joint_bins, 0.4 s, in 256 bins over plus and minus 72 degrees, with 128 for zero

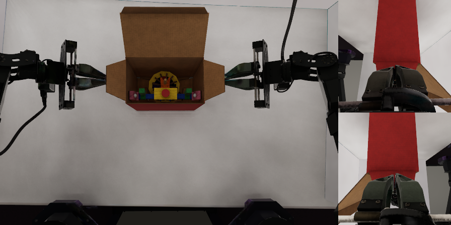R joints -5 16 7 57 80 68, 416 -150 257, 0 84 -55, -100 1 1, 0. L joints 4 16 7 -58 80 -71, 417 138 257, -1 -84 -55, 100 -1 -1, 0. Camera 298 -4 854, 7 -1 -100, -1 -100 1

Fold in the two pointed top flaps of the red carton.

142 124 121 112 119 149 0 114 125 120 144 120 107 0
